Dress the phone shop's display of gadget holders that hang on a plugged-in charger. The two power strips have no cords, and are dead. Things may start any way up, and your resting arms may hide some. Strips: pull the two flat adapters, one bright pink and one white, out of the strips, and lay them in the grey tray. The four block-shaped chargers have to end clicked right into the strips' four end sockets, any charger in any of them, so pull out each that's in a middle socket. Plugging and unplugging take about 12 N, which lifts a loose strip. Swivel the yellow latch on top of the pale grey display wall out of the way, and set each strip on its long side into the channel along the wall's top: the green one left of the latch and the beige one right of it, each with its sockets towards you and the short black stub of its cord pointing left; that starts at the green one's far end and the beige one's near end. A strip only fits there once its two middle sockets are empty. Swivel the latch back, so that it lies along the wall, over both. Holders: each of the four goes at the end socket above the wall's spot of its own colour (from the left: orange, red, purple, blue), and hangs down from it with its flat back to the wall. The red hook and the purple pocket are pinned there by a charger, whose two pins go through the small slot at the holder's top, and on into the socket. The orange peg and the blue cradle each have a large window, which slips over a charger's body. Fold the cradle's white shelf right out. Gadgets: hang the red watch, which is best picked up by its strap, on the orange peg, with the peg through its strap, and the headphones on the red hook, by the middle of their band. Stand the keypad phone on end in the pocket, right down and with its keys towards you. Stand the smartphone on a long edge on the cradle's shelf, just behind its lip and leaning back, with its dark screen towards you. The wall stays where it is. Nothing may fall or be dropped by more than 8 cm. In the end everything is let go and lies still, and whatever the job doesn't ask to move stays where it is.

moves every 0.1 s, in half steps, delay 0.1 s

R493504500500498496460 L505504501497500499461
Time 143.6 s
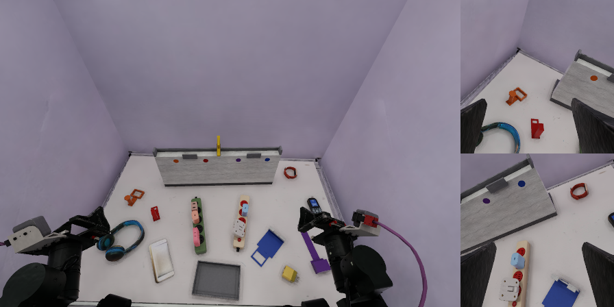C546 R566631322507506600592539491087 L403624311461495592589471536088

R487510498499496494460 L509510504495502499461
R470522496499492482460 L516518504489502497471
R460532495498492473460 L516526507486500496500
R449540492500490463460 L520534507482498497500
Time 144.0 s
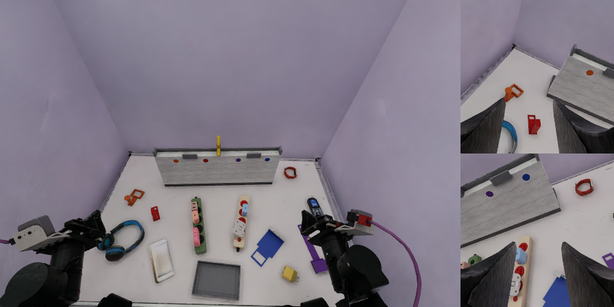C546 R561634321501509600593536496038 L405625312465498594590472533049

R451538491505494456469 L523536508479498496500
R482518497509504467490 L509526504484494496500
R486518499510506464500 L514528504481494495500
R480518502509506463500 L520530502480494493500
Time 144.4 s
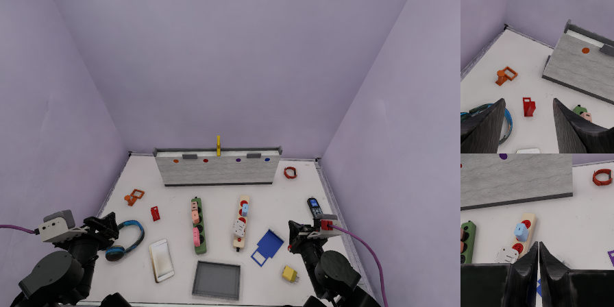C546 R550643319489512599598518509000 L411632314470508595592475531049

R479514500507504468500 L519522501484496493500
R461528500504496463500 L528532505480500493500
R463532500505498460500 L526538506477498492500
R472522500507498468500 L518524503483498494500
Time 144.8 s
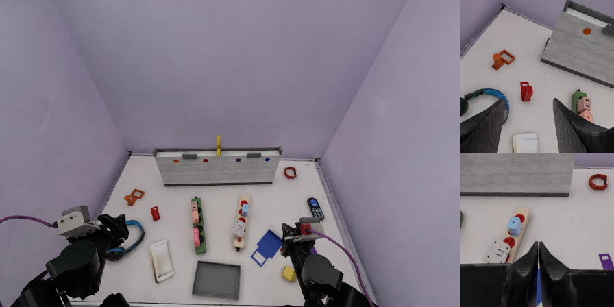C546 R544648319487513598599502513000 L417638316472519594592477532049

R457528497505494465500 L529528506480502493500
R455530498506494462500 L536534507477504492500
R465520499506496471500 L532522503483504491500
R454530496505490465500 L542530506481508490500
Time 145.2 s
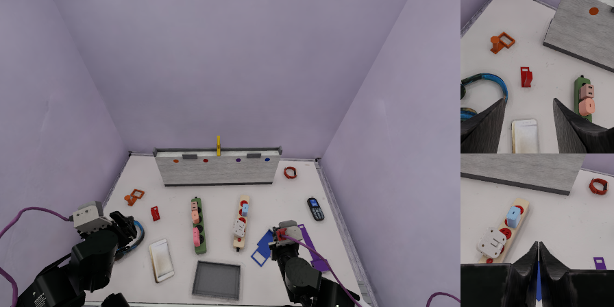C546 R536654318483515597597484519000 L421643317473530591592479534049

R454530496504490463500 L548536507478510490500
R461518497505492472500 L537524504482508489500
R451530496503490466500 L546528508478510490500
R450532497505490465500 L551532508477510488500
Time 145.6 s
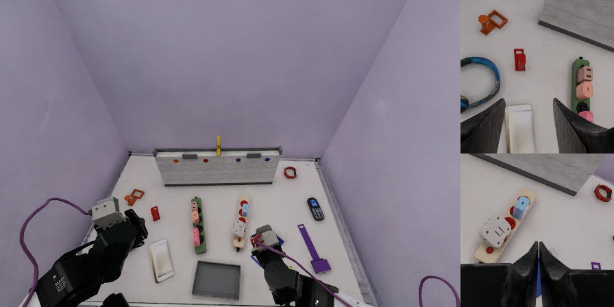C546 R528660317479520596590466527000 L427650319477541588593482533049

R460522495507492473500 L540520505482508489500
R453524495505488469500 L545528506480508489500
R449530495505488465500 L549530509478510490500
R459518496506490474500 L541518507482508489500
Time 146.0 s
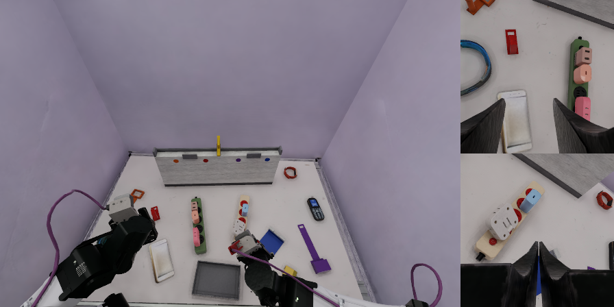C546 R520667316476525594580451533000 L433656320482552583594483531049

R448520493506488471500 L546522508480510489500
R441516495506486471500 L552528509479510487500
R449502495507488480500 L541518507484508488500
R440508496506486474500 L545520511481508488500
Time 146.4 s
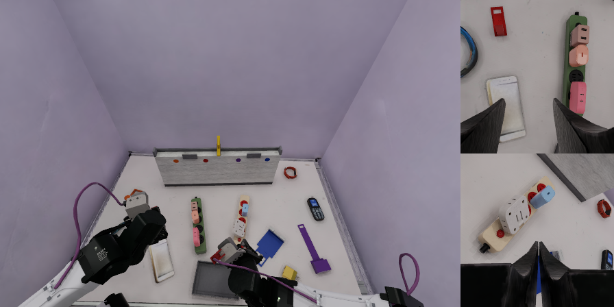C546 R513676315475531592566436540000 L441664322487563576595486528049

R428500495507484475500 L549522513480508486500
R433490495506486483500 L543512514486506487500
R426502492505484476500 L548520516483508487500
R424506493503482473500 L554520517482508485500
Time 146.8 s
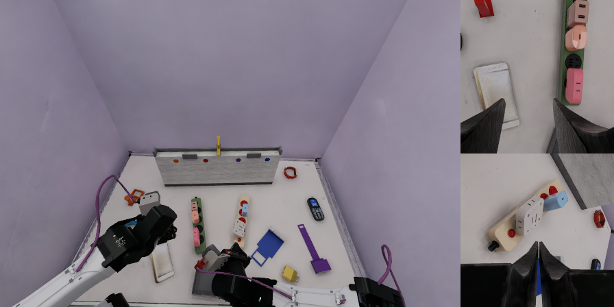C546 R506682314474535590551426544000 L446670322491572568596488525049

R433498495503484482500 L546510520488506486500
R426508492502482476500 L553516520485506486500
R425512490502480471500 L556520521482508485500
R431504492503484477500 L549508520487506485500
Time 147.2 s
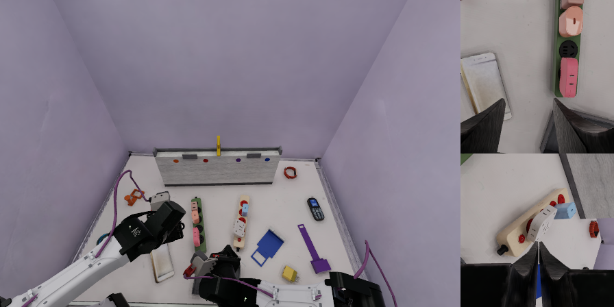C546 R499687314473540588536419547000 L452676323495580560597489523049

R425514490502482471500 L552516523485506486500
R429518488502480467500 L553520520482508485500
R437510490501484474500 L546510520488506486500
R431518489500480468500 L550518522486506487500
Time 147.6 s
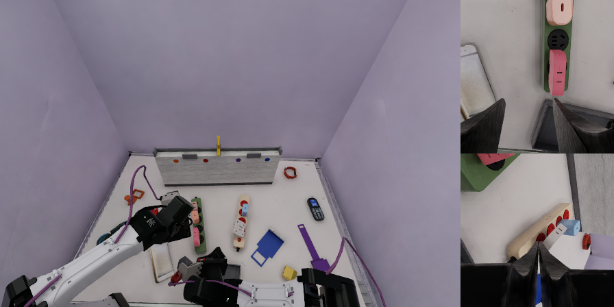C546 R489692313473544586519415550000 L458682324500587550597489521049

R436520489501480465500 L550518519486508487500
R439514491502482471500 L544510521489506488500
R444520495500484472500 L539510519491506489500
R455518498502486476500 L531504517494504490500
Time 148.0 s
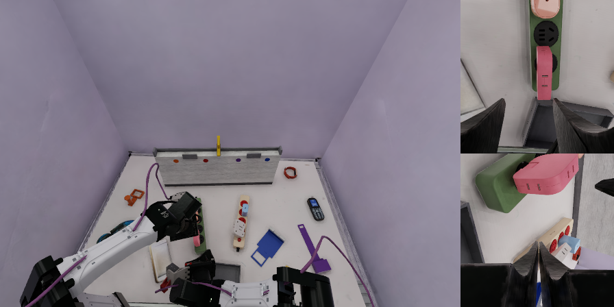C546 R481698312473549583502414552000 L464688325503591541597488519049

R454514504501488478500 L529500518496504489500
R463506503503490485500 L523496519499504491500
R471504505501492490500 L520494519499502491500
R475500510503494494500 L517492518500502493500
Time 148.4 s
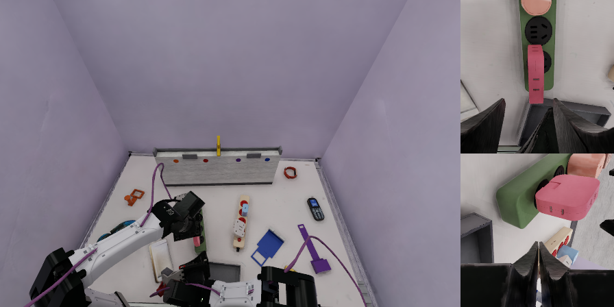C546 R477702312475552581490415552000 L467691326506593537597487519049

R475500512 L517494518501502495500
R473498513 L514494517501502495500
R470494513503498501500 L514492517501502495500
R471490517 L513492515501502495500
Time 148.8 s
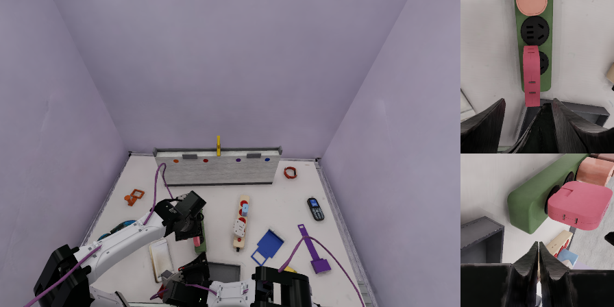C546 R476706312475554580484416552000 L468692326506593535597486518049

R472490519503500505500 L512494516501502495500
R476490518504500507500 L512494516502502496500
R477488513504500507500 L509490516504502495500
R478484510502500508500 L507488517504502495500
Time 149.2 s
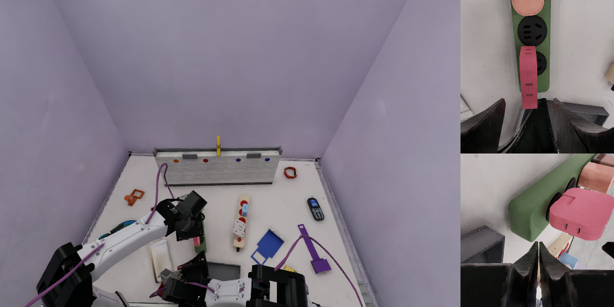C546 R475707314476554580484416552000 L469693326507594534597486518049

R481482507502500508500 L506486515504502495500
R481482507501500506500 L505486513
R482482508503500505500 L505488513
R483482507503500505500 L505488513
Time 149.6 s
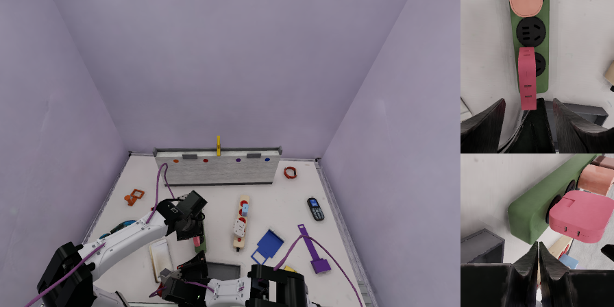C546 R474707314475554580484416552000 L469693326508594534597486518049

R490488506 L506488510
R497496502 L504494507
hold
hold
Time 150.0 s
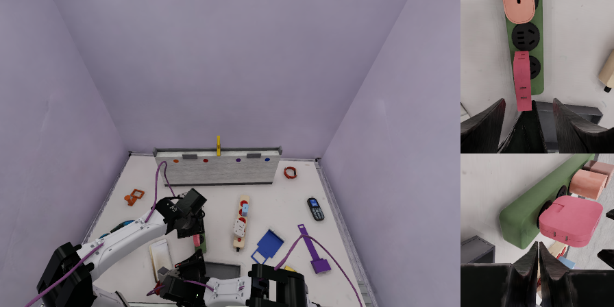C546 R472705315473553581486415551000 L470691328509593536597484517049

hold
R500506507 L496514498497498499500
R498512513499498498500 L496526498495496499500
R500516512 L495536496492496502500
R501514509 L493548492488496507500
R498512501 L493544488488498507500
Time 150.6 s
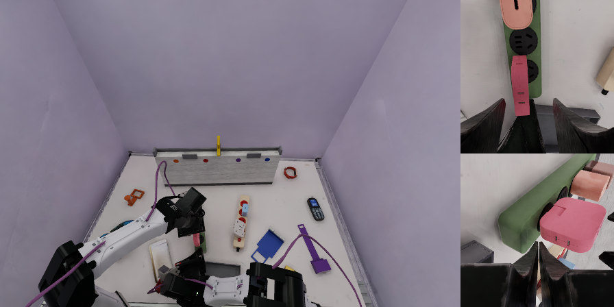C546 R472706317474553581485415551000 L470693329510593535597483518049

R498514497 L492540486490498506500
R502516496 L492534486491498505500
R502516496498498497500 L490532487491498505500
R505520493495498496500 L489536485490498506500
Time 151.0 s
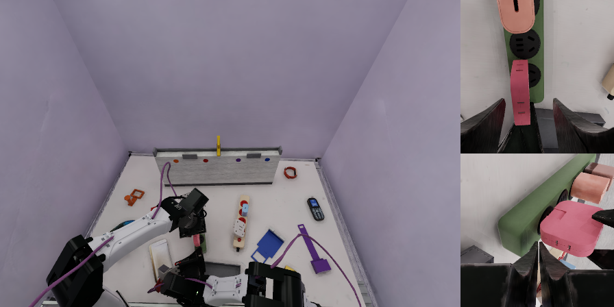C546 R472707317474552581486415550000 L470696330508594533597485518049

R507524492493496495500 L488534484490498506500
R507528492492496493500 L489530485491498505500
R508528491492496493500 L489528485491498505500
R508524491492496493500 L489524485494498506500
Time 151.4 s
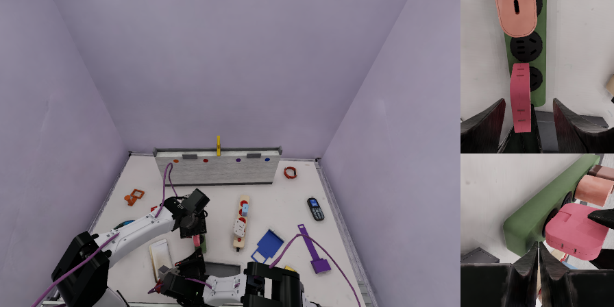C546 R471709317473553580485415551000 L470699330507595531597487518049

R509520492494498494500 L488522484494498506500
R509516492494498494500 L488518484494498506500
R509516492494498494500 L488518484496498505500
R509516492494498494500 L488518484494498506500
R509516492494498494500 L489516485496498505500
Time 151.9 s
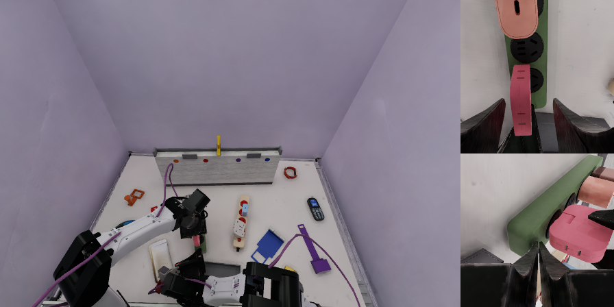C546 R471709316473554580484416552000 L470700329506595530597488519049

R509516492494498494500 L492510491
R509516492494498494500 L496506493
R509516492494498494500 L498502497
R510514494495498496500
